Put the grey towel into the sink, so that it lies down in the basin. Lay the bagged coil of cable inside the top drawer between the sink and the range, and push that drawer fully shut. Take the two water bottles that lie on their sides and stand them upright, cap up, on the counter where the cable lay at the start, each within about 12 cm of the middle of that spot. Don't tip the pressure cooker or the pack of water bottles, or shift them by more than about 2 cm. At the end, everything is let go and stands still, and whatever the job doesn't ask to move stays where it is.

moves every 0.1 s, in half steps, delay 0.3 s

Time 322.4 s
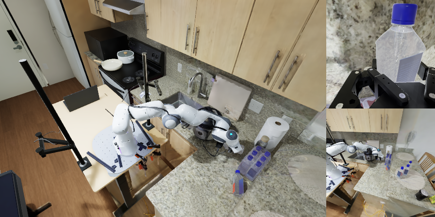C541 R645794454534587535537453580072e512698449

R395444463515504514490
R395444467518504516490
R393444467525504519490
R393444467530506523490
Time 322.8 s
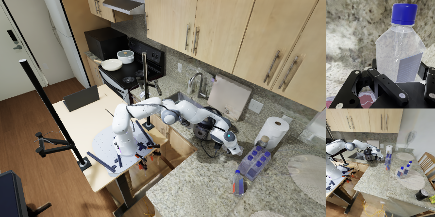C541 R641791449535587534537453580072e511689449

R395446467533508524490
R398444463534510525490
R400444464534510525490
R410446467533512524490
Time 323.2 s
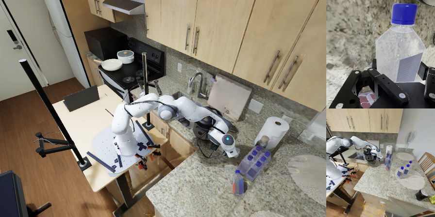C541 R628784442530586542544449574072e507674445

R412448463534514525490
R413448460535516527490
R421454466534516525490
R421454459535518527490
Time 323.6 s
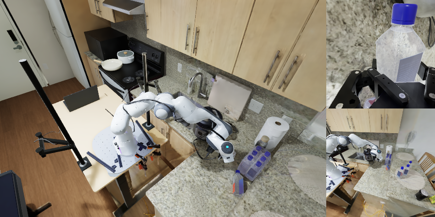C541 R616778435523582552552444564072e503666439

R421452455536520528490
R431458462531518525490
R431458455532520526490
R429458452536520528490
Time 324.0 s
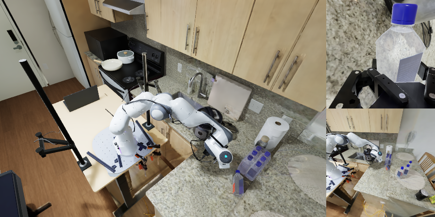C541 R606773428519576563562441552072e500663432

R438462462531518525490
R437462453532520526490
R435464447535522530490
R447468461530518526490
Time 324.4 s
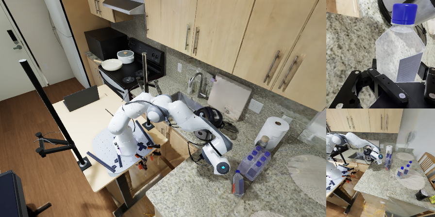C541 R599770422518569570570441540072e498661427

R446470452534520528490
R444474446537524530490
R440478437542528534490
R438484426544530536490
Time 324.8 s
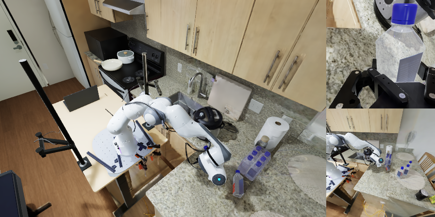C541 R591767414518560578578444526072e495661420

R439492421545530537490
R443496420545530537490
R452498422545530537490
R459502422544530536490
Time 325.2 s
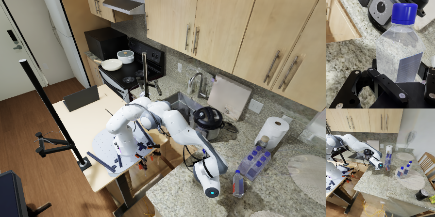C541 R582763405522548585587451505072e492662413

R466504419544528536490
R468508418544528536490
R473512417544528536490
R474516416544528536490
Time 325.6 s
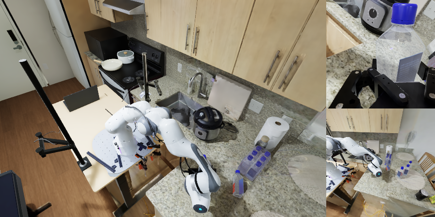C541 R575764393531536588592465481072e490666404

R476528419542528534490
R480538424541526532490
R486532447534516525490
R490538471527506518490
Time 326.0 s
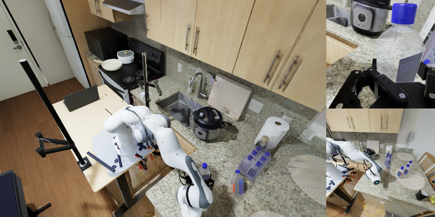C541 R571766381542526587590482461072e487672396

R495540486521500513490
R499530496516496509490
R499528498514496507490
R499526498513496508490
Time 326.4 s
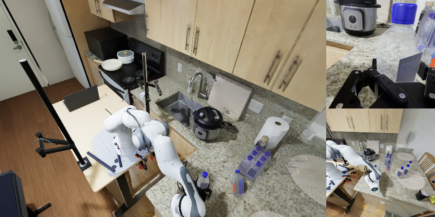C541 R568772373550521584586494450072e485678391

R498522497513496508490
R497518495512496507490
R497514495512498507490
R497512495512498507490
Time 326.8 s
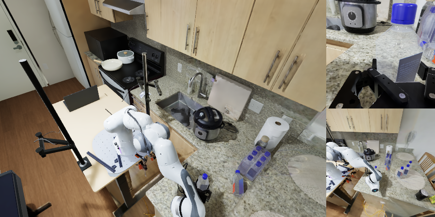C541 R569778373550520585587496450072e486684390

R495510496512498507490
R494512495512498507490
R494512495512498507490
R495514493512498507490
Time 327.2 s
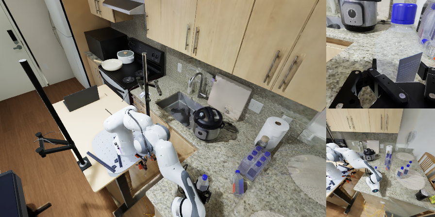C541 R569781373549520585587496451072e487686390

R495514493512498507490
R495514496512498507490
R493514497512498507490
R493514497512498507490
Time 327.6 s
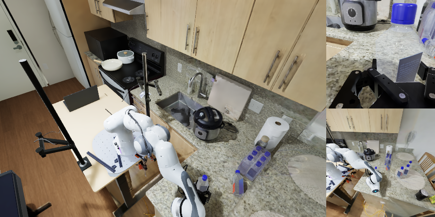C541 R569782373549520585587496451072e487687390

R493514497512498507490
R493514497510498508490
R493514497510498508490
R492514498509498506490
R490514500506498505490
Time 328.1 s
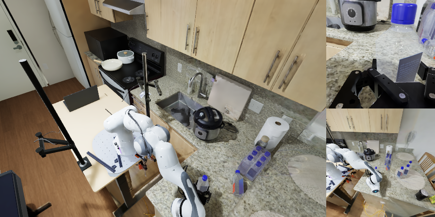C541 R569782373549519585587496451072e486688389

R491514501503498505490
R492514503
R493514505
R493514505
